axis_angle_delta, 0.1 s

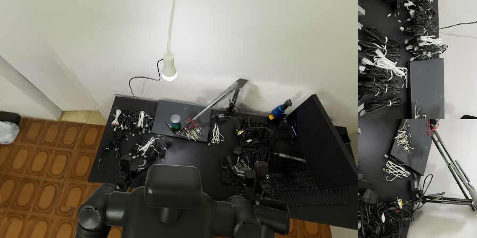R 253 -332 252, 77 22 -59, 28 -96 1, 107. L 260 220 120, 81 -14 -57, -16 -99 2, 107. Camera 4 -14 1261, 41 2 -91, 9 -100 2

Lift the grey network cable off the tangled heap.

right position: 0.1 -0.2 -0.2
